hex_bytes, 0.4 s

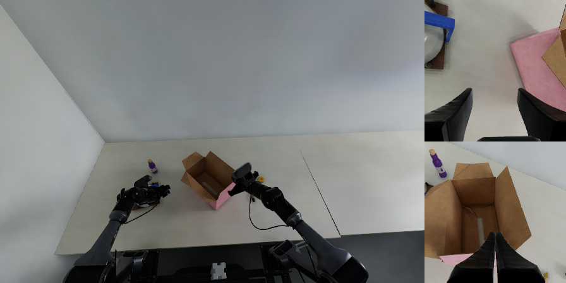R 116 723 374, -47 62 63, 80 -1 60, 0. L -232 818 332, 30 86 41, 84 -44 31, 54. Camera 987, 1 77 64, 100 -2 0

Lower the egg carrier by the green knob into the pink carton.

6098865DB8858267A9FFF9226227FC9A395D93A763
